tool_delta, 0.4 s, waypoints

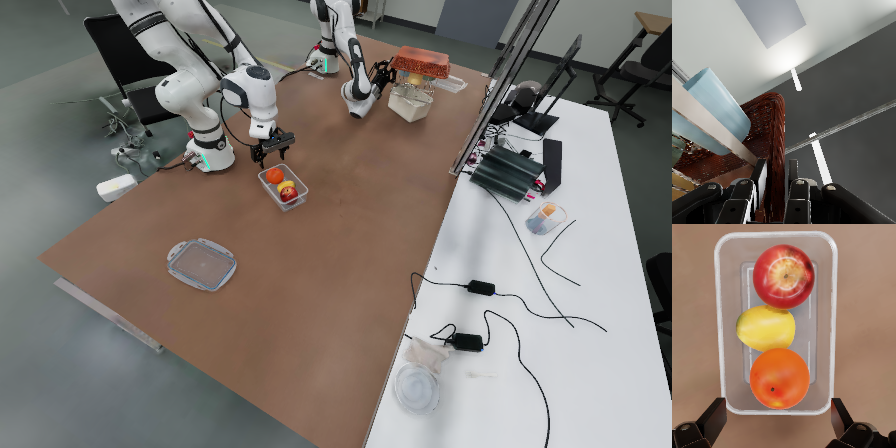R -203 740 825, 0 100 0, -78 0 -62, 88. L 344 611 1512, 51 -50 69, -84 -48 27, 22. Camera 868, 6 81 59, 100 -7 0

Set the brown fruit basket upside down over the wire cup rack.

R500500500500500500501 L508500486500500501501
